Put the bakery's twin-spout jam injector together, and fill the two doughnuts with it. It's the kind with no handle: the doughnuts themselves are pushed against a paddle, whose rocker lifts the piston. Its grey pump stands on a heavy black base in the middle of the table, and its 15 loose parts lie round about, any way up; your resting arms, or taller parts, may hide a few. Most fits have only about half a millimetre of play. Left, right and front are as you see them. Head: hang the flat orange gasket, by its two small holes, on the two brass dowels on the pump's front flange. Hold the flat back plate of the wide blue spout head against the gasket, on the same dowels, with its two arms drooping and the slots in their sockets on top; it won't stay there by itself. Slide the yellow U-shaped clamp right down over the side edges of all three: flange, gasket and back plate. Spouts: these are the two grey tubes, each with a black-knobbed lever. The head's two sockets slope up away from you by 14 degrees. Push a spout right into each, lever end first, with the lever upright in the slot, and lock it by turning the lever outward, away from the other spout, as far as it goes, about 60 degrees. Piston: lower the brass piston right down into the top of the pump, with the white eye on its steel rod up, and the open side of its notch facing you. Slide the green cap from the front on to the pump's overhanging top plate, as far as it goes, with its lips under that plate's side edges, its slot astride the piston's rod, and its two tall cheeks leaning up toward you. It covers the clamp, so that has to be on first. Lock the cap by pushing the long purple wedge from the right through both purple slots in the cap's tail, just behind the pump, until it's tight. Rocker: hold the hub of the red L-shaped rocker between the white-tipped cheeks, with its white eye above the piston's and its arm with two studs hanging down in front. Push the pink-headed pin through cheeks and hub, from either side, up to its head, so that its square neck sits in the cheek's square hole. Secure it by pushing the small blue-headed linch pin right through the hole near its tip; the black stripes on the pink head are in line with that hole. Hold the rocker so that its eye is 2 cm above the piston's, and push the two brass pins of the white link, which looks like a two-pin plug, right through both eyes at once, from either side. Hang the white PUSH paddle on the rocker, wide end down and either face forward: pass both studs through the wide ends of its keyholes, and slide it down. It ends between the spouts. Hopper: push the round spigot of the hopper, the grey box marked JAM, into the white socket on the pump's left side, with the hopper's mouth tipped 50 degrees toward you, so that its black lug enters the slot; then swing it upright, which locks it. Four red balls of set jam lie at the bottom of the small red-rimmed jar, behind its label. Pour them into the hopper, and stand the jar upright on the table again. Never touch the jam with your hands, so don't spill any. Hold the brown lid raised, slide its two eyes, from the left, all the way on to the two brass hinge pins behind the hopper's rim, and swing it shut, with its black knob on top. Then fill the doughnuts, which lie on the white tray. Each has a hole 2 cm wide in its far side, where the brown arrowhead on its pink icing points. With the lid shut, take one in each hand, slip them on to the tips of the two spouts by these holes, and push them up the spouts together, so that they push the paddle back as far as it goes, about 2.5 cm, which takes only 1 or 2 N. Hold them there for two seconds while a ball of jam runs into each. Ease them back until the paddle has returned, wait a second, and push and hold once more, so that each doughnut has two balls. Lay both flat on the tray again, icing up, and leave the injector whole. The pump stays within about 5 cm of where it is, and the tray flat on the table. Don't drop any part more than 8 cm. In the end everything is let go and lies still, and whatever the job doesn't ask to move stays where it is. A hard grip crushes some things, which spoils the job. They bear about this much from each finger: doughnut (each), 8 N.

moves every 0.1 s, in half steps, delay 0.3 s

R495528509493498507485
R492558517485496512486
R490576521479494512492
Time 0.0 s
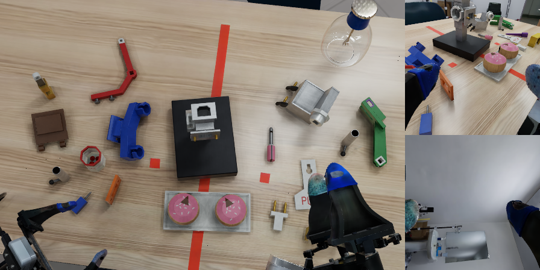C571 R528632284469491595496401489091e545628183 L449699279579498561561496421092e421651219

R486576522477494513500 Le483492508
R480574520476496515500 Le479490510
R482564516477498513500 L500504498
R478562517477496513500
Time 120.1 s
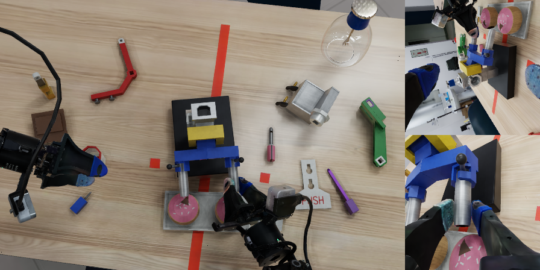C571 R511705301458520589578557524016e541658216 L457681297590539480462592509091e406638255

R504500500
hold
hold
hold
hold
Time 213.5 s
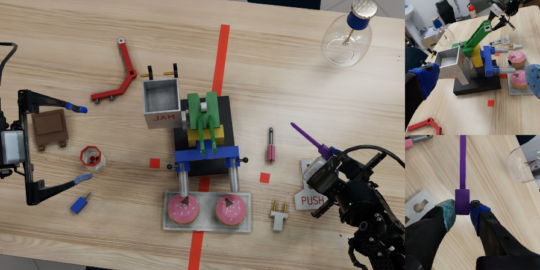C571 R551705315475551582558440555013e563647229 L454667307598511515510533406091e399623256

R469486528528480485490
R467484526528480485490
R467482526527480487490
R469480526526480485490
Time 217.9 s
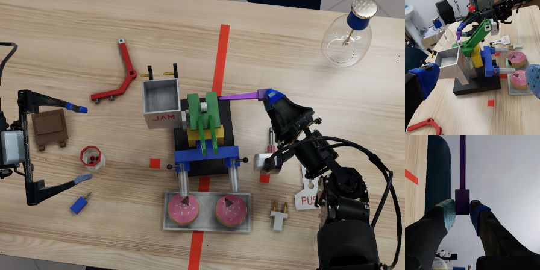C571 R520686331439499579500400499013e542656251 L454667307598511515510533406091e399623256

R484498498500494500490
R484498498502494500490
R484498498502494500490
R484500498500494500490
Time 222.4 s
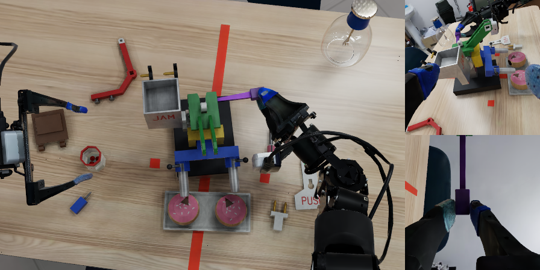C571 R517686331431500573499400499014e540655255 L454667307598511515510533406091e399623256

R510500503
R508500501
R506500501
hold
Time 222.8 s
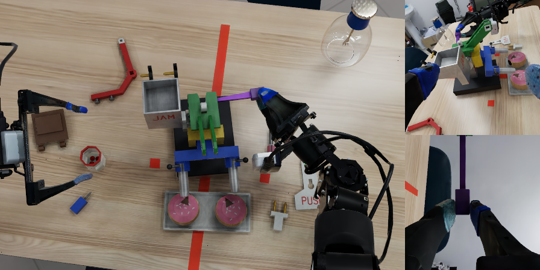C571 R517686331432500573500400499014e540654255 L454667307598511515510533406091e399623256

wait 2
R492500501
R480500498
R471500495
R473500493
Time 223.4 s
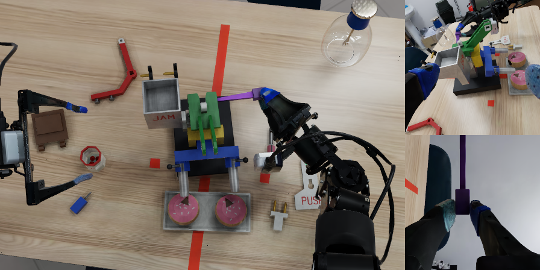C571 R518686331433500574500400499014e540655255 L454667307598511515510533406091e399623256

R471500495498496500490
R473502495
R473500495
R473500495
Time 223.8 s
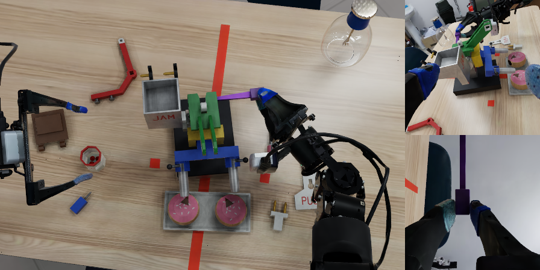C571 R517686331434500575500400500014e540656252 L454667307598511515510533406091e399623256

R477500495
R483500496
R488502497
R490502497
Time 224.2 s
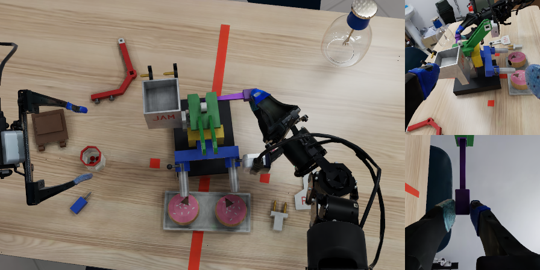C571 R514686331434500575500400500014e539657250 L454667307598511515510533406091e399623256

R490502499
R490500499
R492502497
R496502498
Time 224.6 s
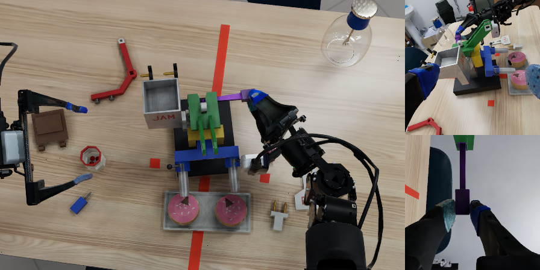C571 R513686331434500575500400500014e539657250 L454667307598511515510533406091e399623256

hold
hold
hold
hold
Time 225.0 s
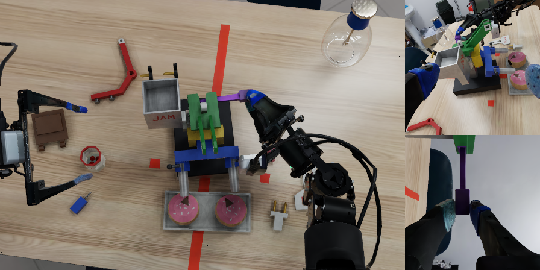C571 R512686330433500575500400500014e538657250 L454667307598511515510533406091e399623256

R490502497
R481502496496500500490
R475500495
R475500495
R477500495498498500490
R479500496
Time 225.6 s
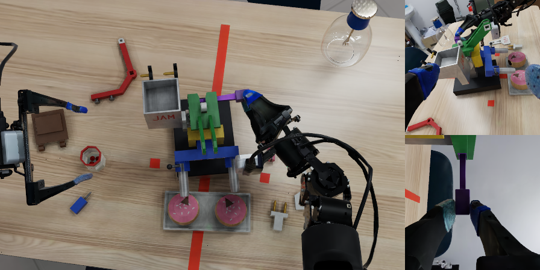C571 R510686330434501575500400501014e538658249 L454667307598511515510533406091e399623256

R483500496e510498497
R483500496e512498497
R483500496500496498490
R479500496
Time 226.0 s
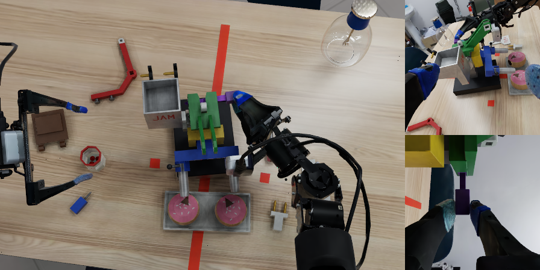C571 R506686330433502574500400502014e537659247 L454667307598511515510533406091e399623256

R481500496
R481500496
R484500498
R484500498
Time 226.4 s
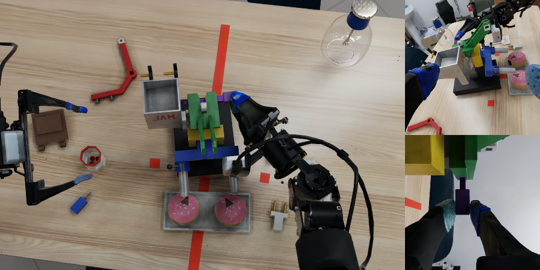C571 R505686330434502575500400502014e538658247 L454667307598511515510533406091e399623256

R484500498
R483502496
R483502496
R483502496
R484500498
R484500498
R484502498
R483502496
R483500496
R483500496
R479500496496496500490
R475502495492496499490
R475500495494496499490
R477500495498494498490
R479500496500494500490
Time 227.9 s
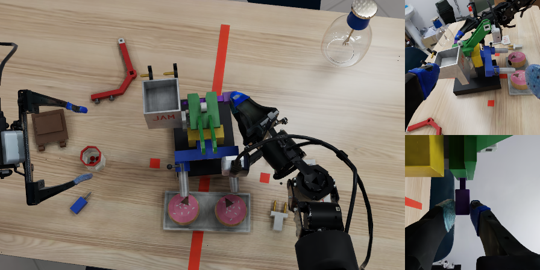C571 R505686330435502576500400503014e538659246 L454667307598511515510533406091e399623256

R479500494498494500490
R479502494498494500490
R479500496498494500490
R479502494498494500490
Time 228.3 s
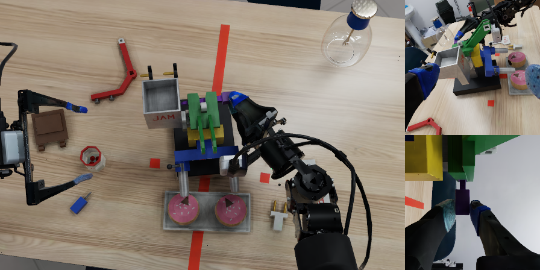C571 R505686330435504576500400505014e538659245 L454667307598511515510533406091e399623256

R479502494498494500490
R479502494498494500490
R479502494498494500490
R479500494498494500490
R479500496500494500490
R479500496500494500490
R485500496
R492502497498498500490
R498502498
R502502500500500498490
R508502501500502498490
R508502501
R506500499500502500526
R504500500500502500526
R504500500498502500520
R506498503
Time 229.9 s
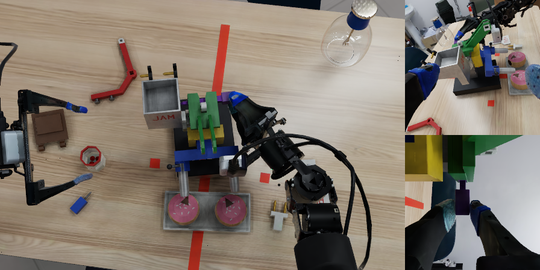C571 R505686330435504576499400504016e538659245 L454667307598511515510533406091e399623256

R504494504
R504496502
R504496502
hold
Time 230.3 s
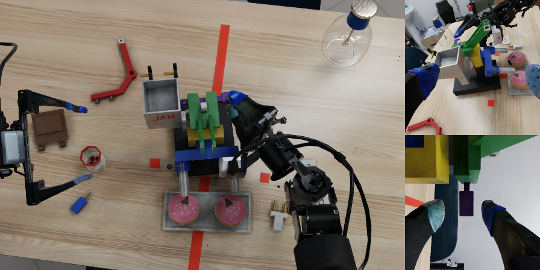C571 R504687329435505576499400506038e538659245 L454667307598511515510533406091e399623256

hold
hold
hold
R516500482
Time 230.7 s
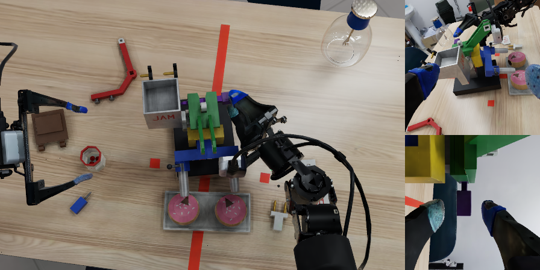C571 R504686329435504576499400505038e538659244 L454667307598511515510533406091e399623256

R530498462
R541508471494508505500
R540508493487516512500
R537510510484524516500
R536510518482528516500
R534518516480528518500
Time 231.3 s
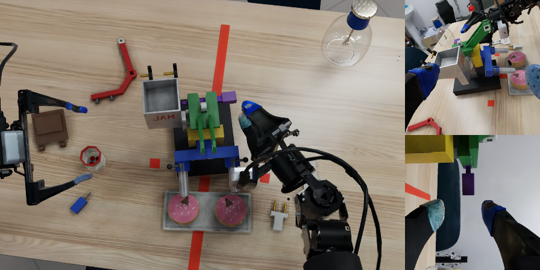C571 R511687325439505579503400509038e540660239 L454667307598511515510533406091e399623256

R528514517482528520500
R528518517480528518495
R528518517480526518495
R526516517482528518500
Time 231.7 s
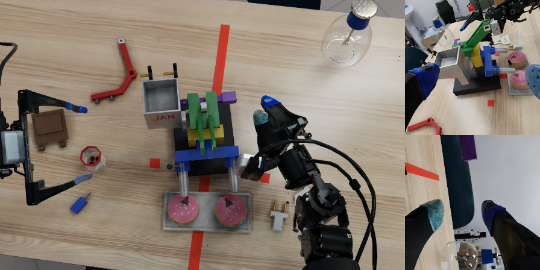C571 R519689329455510589518404520038e539660237 L454667307598511515510533406091e399623256

R526518517480528518500
R522516518480526520500
R524516517482528518500
R522514518482528518500
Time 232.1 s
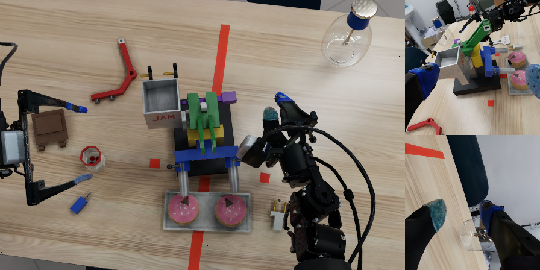C571 R525693333472519594535411529034e536661237 L454667307598511515510533406091e399623256

R520512516482528520500
R522510516480528518500
R520510514480526518500e498498518
R518508514482526518500e502496518
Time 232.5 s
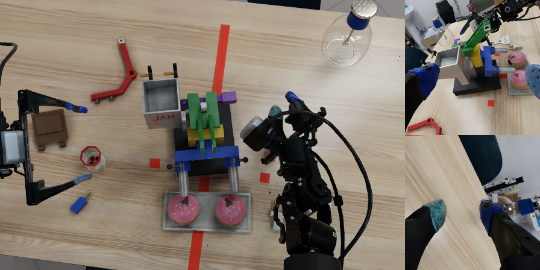C571 R531698336488531594553422532034e532662238 L454667307598511515510533406091e399623256

R511510511482522516500
R513510507480526518500
R511508505480526520500
R506504501480524520500
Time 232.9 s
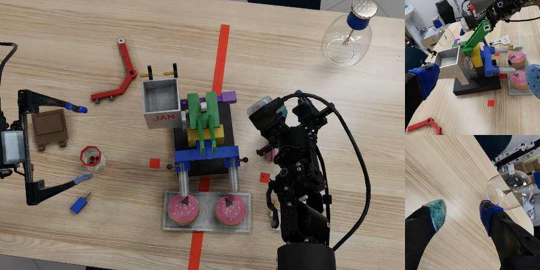C571 R536701339502544590570435531034e529661242 L454667307598511515510533406091e399623256

R508504499480526518500e498494520
R504506496480526520500e502494520
R500502496480522516500
R501502492478524519500
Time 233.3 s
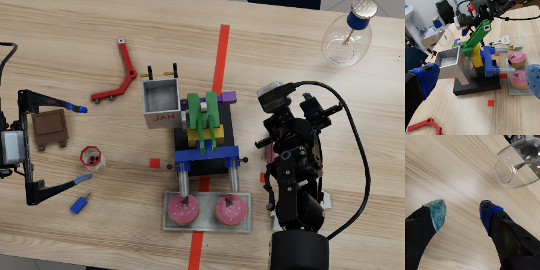C571 R540704339511560580584451525034e526660245 L454667307598511515510533406091e399623256

R495502491480524520500
R492502487480524520500e504494518
R492504483478524521500e510494517
R490502481478522517500
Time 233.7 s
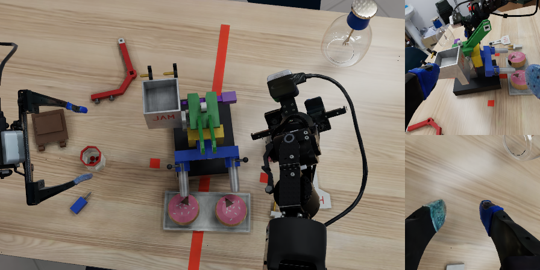C571 R541706337516574566593466516034e525659249 L454667307598511515510533406091e399623256

R493504477478524517500
R486508469478524521500
R478510468478524523500e507496509
R480510466476524521500e515496510
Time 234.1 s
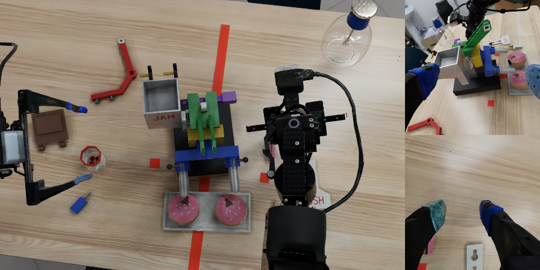C571 R540708333514585550598482503034e525658253 L454667307598511515510533406091e399623256

R484506468476520517500
R486508463476522517500
R481510460474524519500
R478508464476522519500e513496507
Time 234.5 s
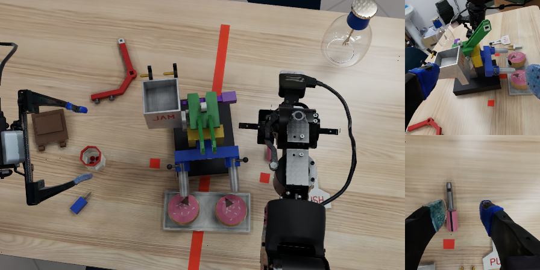C571 R536711326506594533599498488034e525657255 L454667307598511515510533406091e399623256

R478506470480518516500e519498504
R493504475485512510500
R501510488493508505500
R498516498
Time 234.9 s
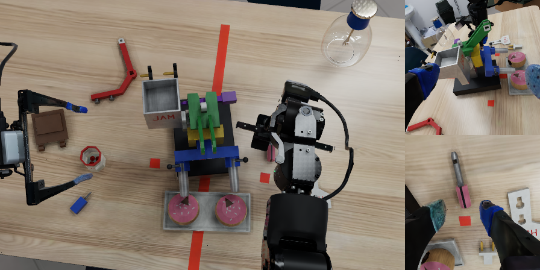C571 R532713318495599517596509472034e525656256 L454667307598511515510533406091e399623256

R498518500
R498516502e519496506
R498514504e523496505
R510510501
